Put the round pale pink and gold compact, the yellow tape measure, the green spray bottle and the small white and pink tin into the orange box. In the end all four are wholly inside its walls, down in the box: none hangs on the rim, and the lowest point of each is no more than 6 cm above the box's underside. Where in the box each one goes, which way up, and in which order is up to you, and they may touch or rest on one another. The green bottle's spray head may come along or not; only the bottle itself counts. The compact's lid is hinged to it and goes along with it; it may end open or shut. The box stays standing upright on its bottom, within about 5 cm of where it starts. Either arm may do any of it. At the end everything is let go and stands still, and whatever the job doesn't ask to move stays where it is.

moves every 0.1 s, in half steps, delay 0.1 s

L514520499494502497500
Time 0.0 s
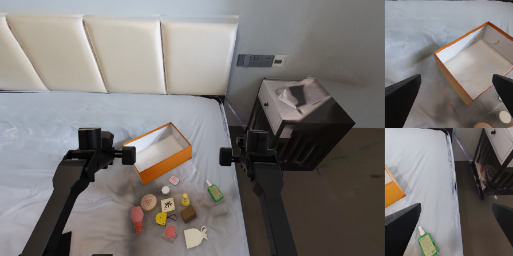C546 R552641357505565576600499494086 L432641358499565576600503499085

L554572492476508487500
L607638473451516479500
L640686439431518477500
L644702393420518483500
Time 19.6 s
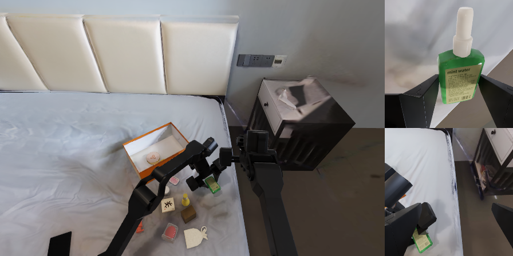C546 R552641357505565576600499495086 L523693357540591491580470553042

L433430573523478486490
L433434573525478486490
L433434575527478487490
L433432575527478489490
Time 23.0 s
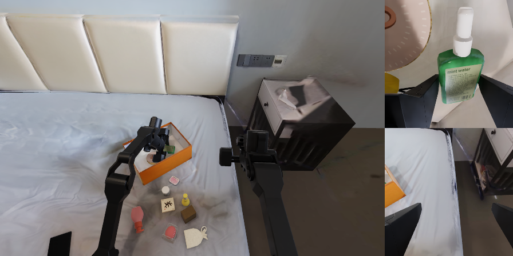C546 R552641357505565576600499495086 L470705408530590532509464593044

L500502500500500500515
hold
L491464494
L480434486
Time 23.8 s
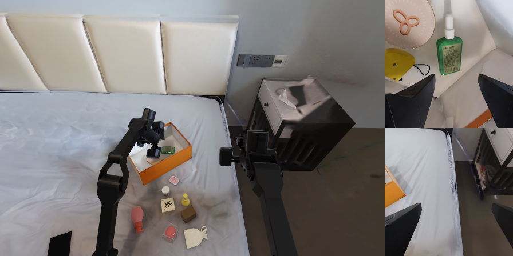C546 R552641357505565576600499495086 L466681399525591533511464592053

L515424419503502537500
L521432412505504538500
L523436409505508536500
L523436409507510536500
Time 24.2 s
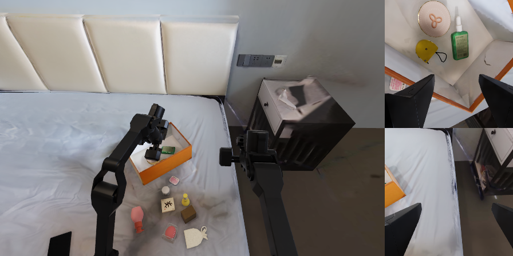C546 R552641357505565576600499495086 L471666382503593536525464590053

L514460446506506522500
L503488482503502507500
L498504502
hold
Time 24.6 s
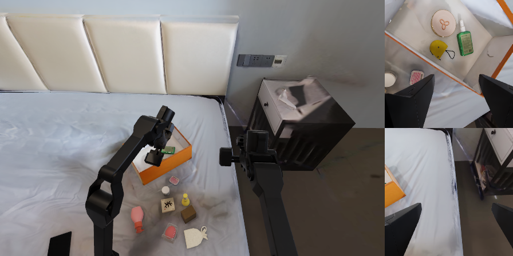C546 R552641357505565576600499495086 L471662377498593538529464589053

hold
hold
L525552488490506512500
L568662450470520539500
L588742403457534565500
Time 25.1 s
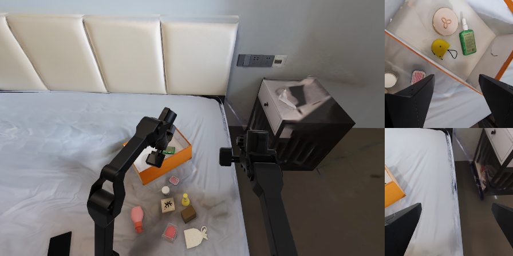C546 R552641357505565576600499495086 L479682370485595527542481589053

L564706400465532558500
L522592447484516530500
L501514492499502506500
L497496504
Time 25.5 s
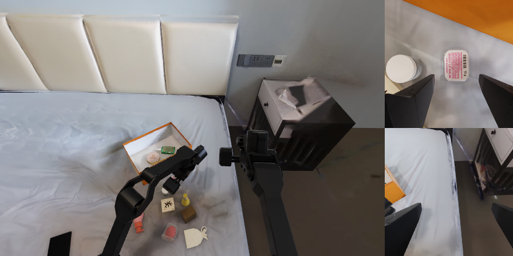C546 R552641357505565576600499495086 L485700361469593519553501585053

hold
hold
hold
hold
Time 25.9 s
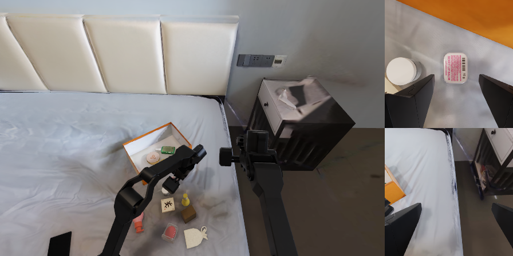C546 R552641357505565576600499495086 L484700361469593519553500585053

L498508502
L495516503
L493520505
L493522507
L493522505
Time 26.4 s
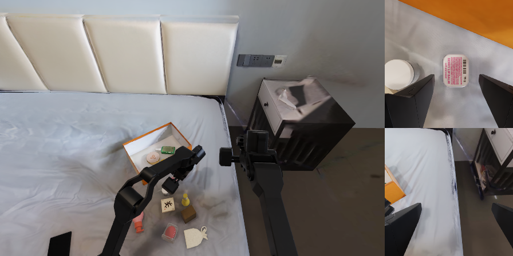C546 R552641357505565576600499495086 L483704361469593519553500585053

L493522505
L493520505
L493522505
L495514503
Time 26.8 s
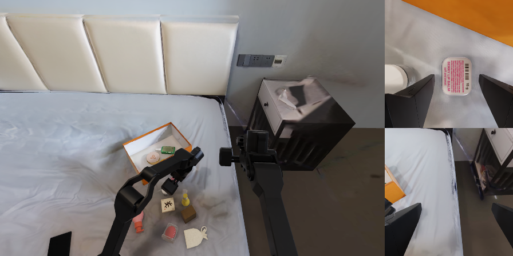C546 R552641357505565576600499495086 L482708362469593519553500585053

L498510502
L500504502500500500470
L500502502500500500470
L500500502500500500482
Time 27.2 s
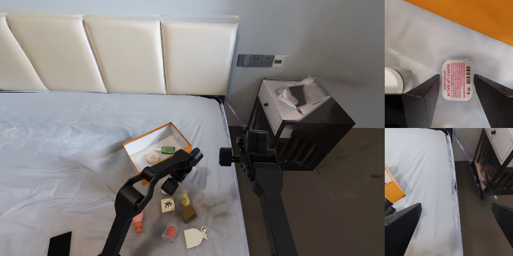C546 R552641357505565576600499495086 L482709362469593519553500585033

L500500500500502500491
L500500500500502500491
L500500500500500500491
L503470505
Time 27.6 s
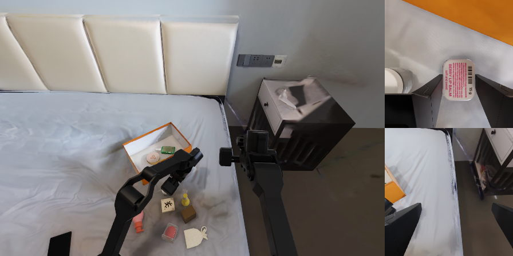C546 R552641357505565576600499495086 L482709362469593519553500584032

L506438509
L508408514
L509396516
L507398518503512494490
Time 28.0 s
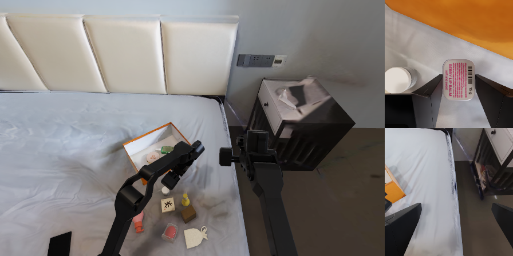C546 R552641357505565576600499495086 L484693366470593520553499585032

L502408521508522489490
L492414531512528488490
L485410538517530487490
L466414551520528490490
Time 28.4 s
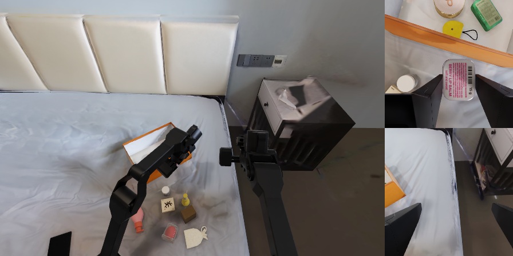C546 R552641357505565576600499495086 L482675371481593530566490574032

L456420559522526492490
L471454537513516496490
L490484512504506499490
hold
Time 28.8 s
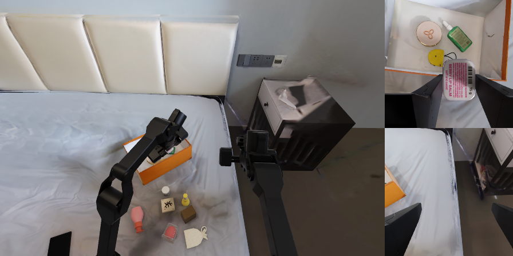C546 R552641357505565576600499495086 L477665379489591541574480564032

hold
hold
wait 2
L474544530497498506490
L407642582485492517490
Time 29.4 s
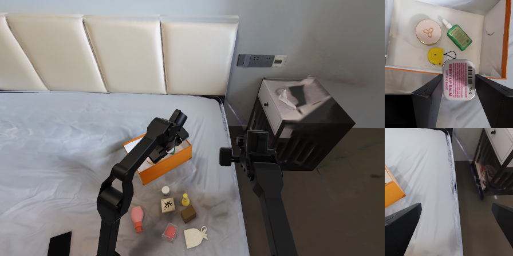C546 R552641357505565576600499495086 L473671383486591539574483565032

L340724604473488525490
L387654562481492517490
L423596528488496510490
L473536513
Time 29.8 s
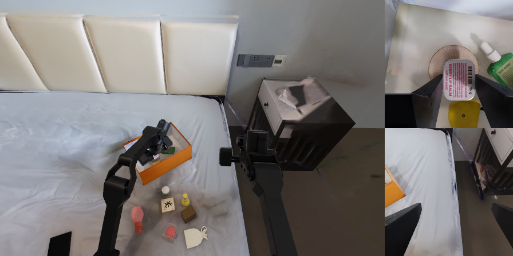C546 R552641357505565576600499495086 L454698393475593527571499570032

L483518505
L496502499
hold
hold
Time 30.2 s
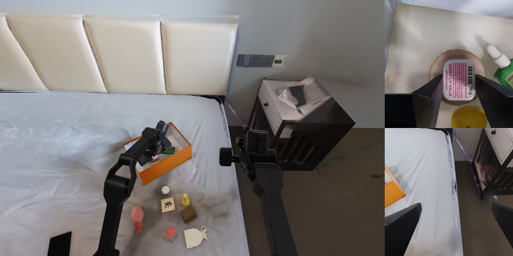C546 R552641357505565576600499495086 L451702394474593525572501570032

hold
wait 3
L500502500500500500521
L500502500500500500521
L500502500500500500515
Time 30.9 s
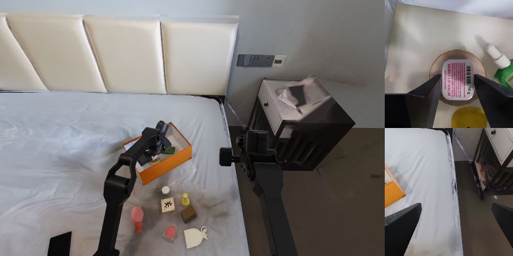C546 R552641357505565576600499495086 L451702394474593525571501570054

hold
L498474491
L497448483
L497422475503498493535
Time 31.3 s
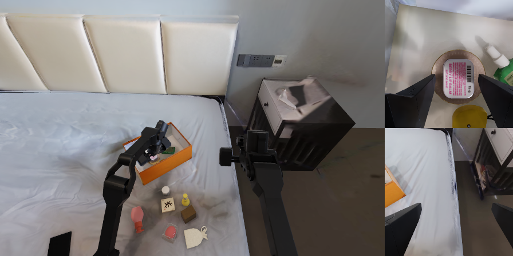C546 R552641357505565576600499495086 L451695392474593526571500570058

L497412471505498487535
L496410469505500485521
L498408469505500483500
L498406469505500483500
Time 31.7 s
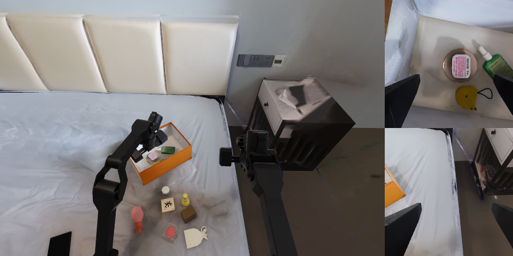C546 R552641357505565576600499495086 L450677387485594529570490571085

L498408469505500483500
L499446482504500491500
L501482494
hold
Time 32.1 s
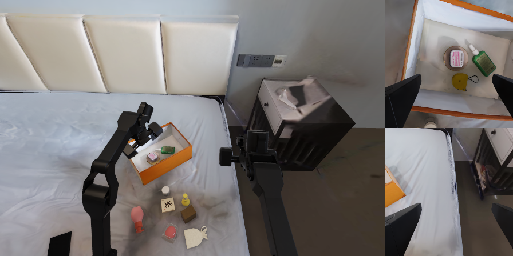C546 R552641357505565576600499495086 L450667384490595531569484571085

hold
hold
hold
hold
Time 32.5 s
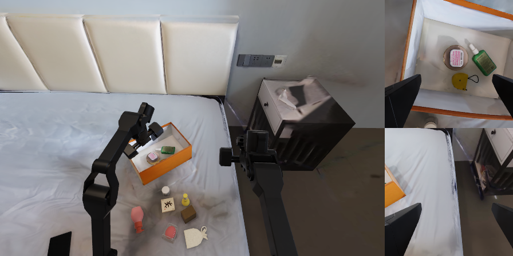C546 R552641357505565576600499495086 L450667383490595531569484571085

hold
hold
hold
hold
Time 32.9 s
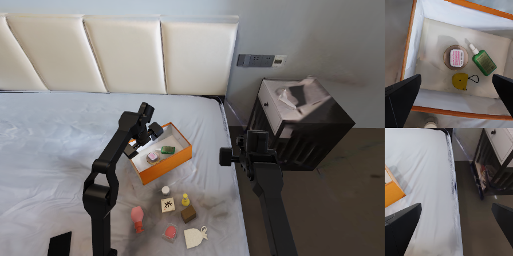C546 R552641357505565576600499495086 L450667383490595531569484571085

hold
hold
hold
hold
